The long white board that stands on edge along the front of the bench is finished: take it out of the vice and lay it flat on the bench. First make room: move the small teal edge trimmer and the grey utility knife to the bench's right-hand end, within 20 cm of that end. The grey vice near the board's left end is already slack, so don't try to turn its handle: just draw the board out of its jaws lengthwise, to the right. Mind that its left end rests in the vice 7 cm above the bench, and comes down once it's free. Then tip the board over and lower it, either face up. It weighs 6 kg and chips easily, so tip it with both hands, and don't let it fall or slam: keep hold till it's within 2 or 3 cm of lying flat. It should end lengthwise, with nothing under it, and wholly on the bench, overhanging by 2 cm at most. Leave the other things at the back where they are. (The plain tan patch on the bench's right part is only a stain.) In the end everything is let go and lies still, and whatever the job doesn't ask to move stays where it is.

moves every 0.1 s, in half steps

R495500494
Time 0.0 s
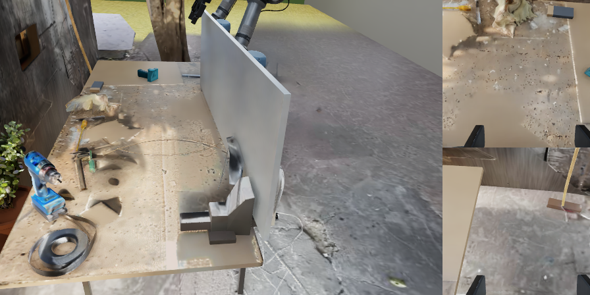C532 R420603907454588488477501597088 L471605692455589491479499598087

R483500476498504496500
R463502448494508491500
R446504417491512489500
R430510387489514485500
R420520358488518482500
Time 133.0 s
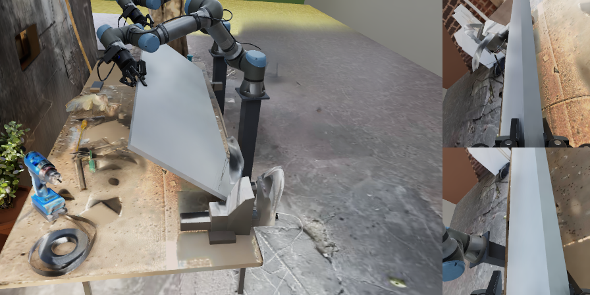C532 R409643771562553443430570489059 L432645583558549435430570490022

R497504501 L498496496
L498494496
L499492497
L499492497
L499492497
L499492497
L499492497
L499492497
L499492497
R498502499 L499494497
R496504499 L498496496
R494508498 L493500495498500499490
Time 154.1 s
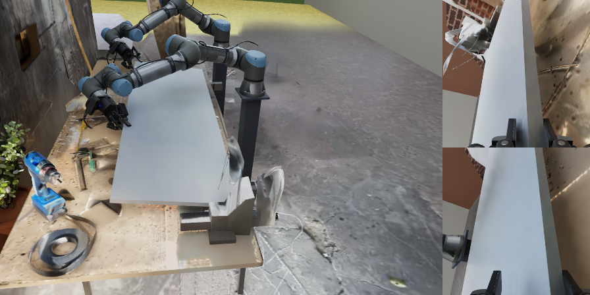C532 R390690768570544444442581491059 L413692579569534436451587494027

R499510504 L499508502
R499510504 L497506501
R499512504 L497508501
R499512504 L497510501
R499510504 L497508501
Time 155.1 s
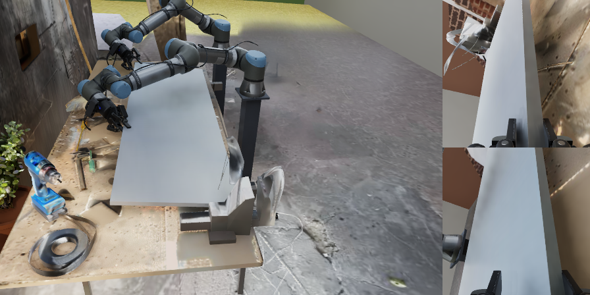C532 R390692768570544444442581491059 L413694579570532436453588494027

R499508504 L499504502
R499506504 L499504502
R499504504
R499504504
R499504504
R499504504
R499504504
R501504503
R501504503
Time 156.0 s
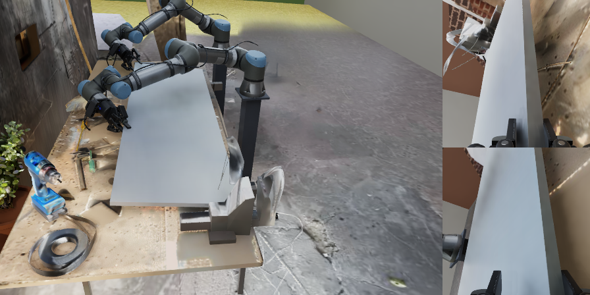C532 R390693768570544444442581491059 L413694579570532436453588493027

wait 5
L500502500
L500504500
R500502500 L497504501501500503490
R500504500 L497506501501500506490
R498506499 L497506501500500507490
R499504497 L498504499500500507490
R499504497 L500504500498500506490
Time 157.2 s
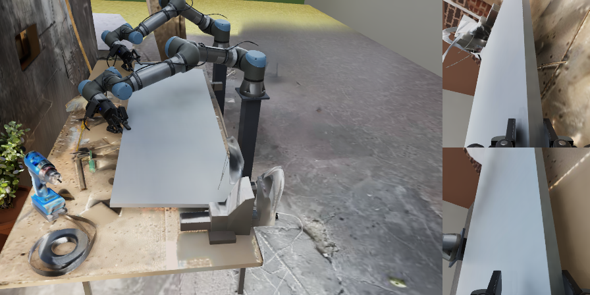C532 R390695768570544444442581492059 L413696579569535436450586493028

R499502497 L500502500498500506490
R500500500 L500500500500500500490
R500500500 L500500500
L500488500
L503478499
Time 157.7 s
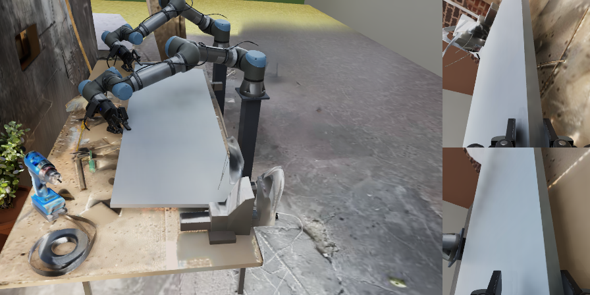C532 R390695768570544444442581492059 L413696579569535436450586494028

L504470501
L501476498
L498486496
L498486496
L501488498
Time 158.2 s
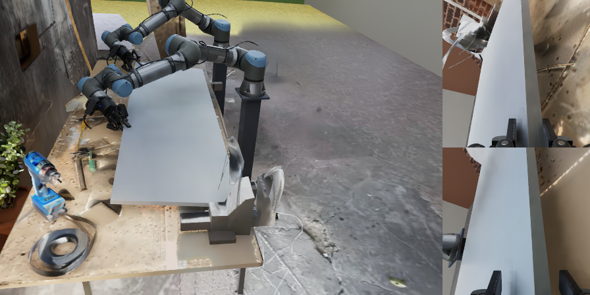C532 R390695768570544444442581491059 L413693579569535436450586494027

L503490499
L501492498
L498494496
L496494495
L497496498
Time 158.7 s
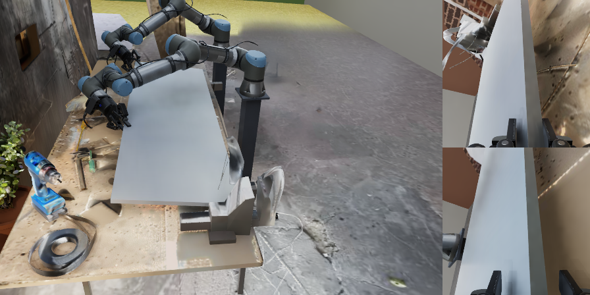C532 R390695768570544444442581491059 L413692579569536437450586494027

hold
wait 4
L500498500
R500498500 L500500500
L500502500
R500496500 L498502499
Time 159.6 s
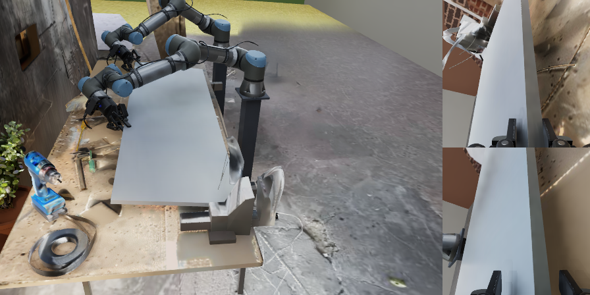C532 R390695768570544444442581491059 L413692579569535436450586494027

L498504499
hold
R500496500 L498504499
R500496500 L498504499
L498506499
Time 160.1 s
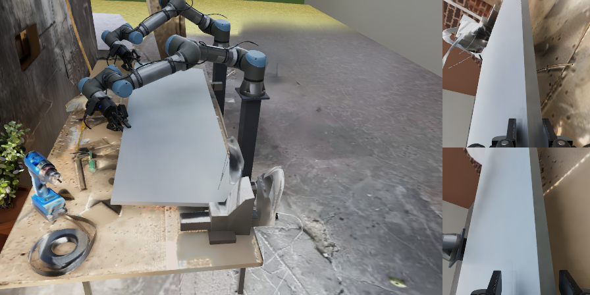C532 R390694768570544444442581491059 L413693579569535436450586494027

L500504500
L500506500499500497490
L500506500
L498504499
L498504499
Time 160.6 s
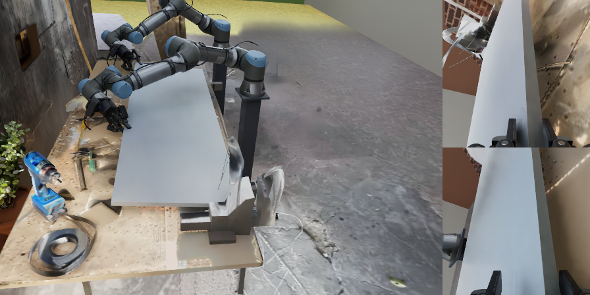C532 R390694768570544444442581491059 L413694579569535437451587494027

L498506499
L498506499
L498506499
L498504499
L498504499
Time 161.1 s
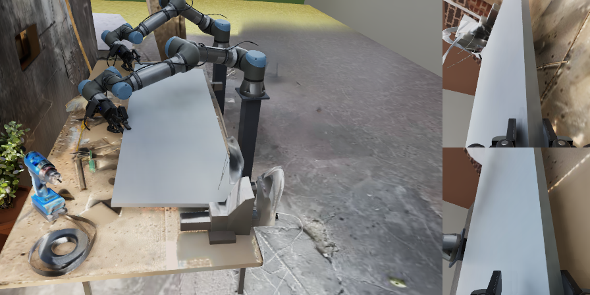C532 R390694768570544444442581491059 L413695579569535437451587494027

L498504499
hold
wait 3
L498502499501500498514
L498502499501500498508
L500502500500500500508
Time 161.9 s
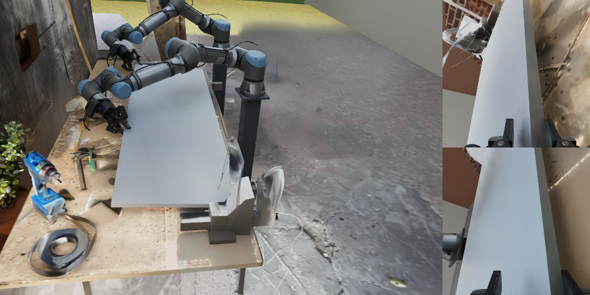C532 R390695768570544444442581492059 L413695579569534436451587494034

R500500500 L500500500
R500500500 L500500500
L502510501
L497518498
R500500500 L496518499
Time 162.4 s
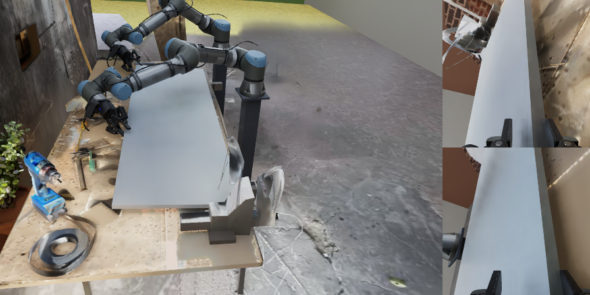C532 R390695769570545444442581492060 L412696578569534436450587493035

R499510497 L497516501
R499518494 L502514504
R500524493 L501512503
R500522493 L502512501
R504514498 L502514501
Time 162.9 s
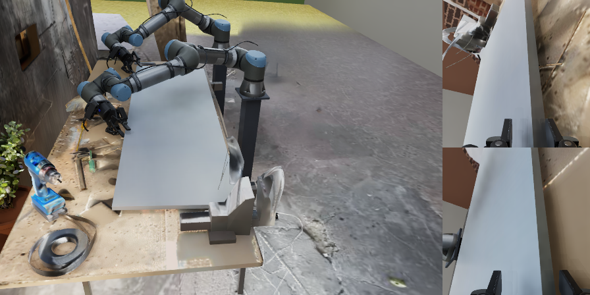C532 R389698768570544444441581491059 L412697578569535436451587493036

R503510499 L503512502
R503508499 L507506507
R503508499 L513498513
R503506499 L504502508
R503506499 L499504502
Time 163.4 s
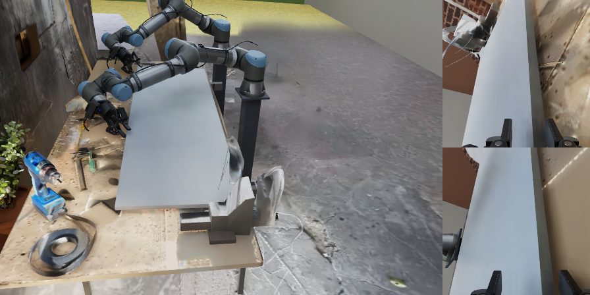C532 R389698768570544444442581491059 L412696579569534436450586493036

R502506501
R502506501 L502508504
R502506501 L504508508
R502506501 L503508507
R502506501 L502506504
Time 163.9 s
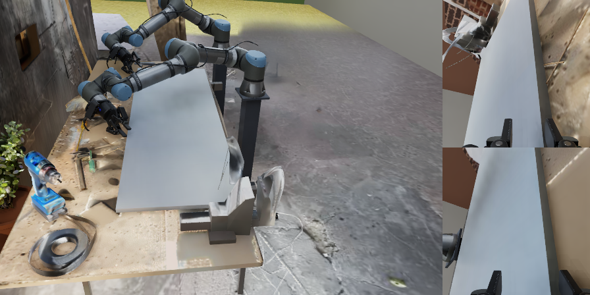C532 R389698768570544444442581491059 L413696579569534436451587493035

R502506501 L501506503
R502506501 L502508504
R502506501 L501506503
R502506501 L501508503
R502506501
